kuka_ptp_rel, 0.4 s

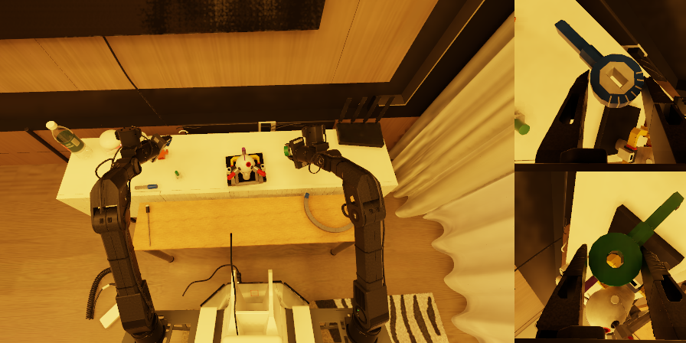R joints 17 112 -103 13 9 82, 540 -137 147, 56 43 -71, -68 -25 -69, 40. L joints 9 107 -93 -3 -28 -48, 577 328 166, 74 -34 -58, 30 -60 74, 40. Camera 34 -14 982, 45 0 -89, -1 -100 0

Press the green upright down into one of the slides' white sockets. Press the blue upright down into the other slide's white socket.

R: PTP_REL {A1 3.52, A2 -1.02, A3 1.48, A4 -2.77, A5 6.38, A6 4.49}
R: GRIP(0.0)
L: PTP_REL {A1 -8.50, A2 -2.41, A3 -1.69, A4 5.16, A5 7.12, A6 -10.92}
L: GRIP(0.0)
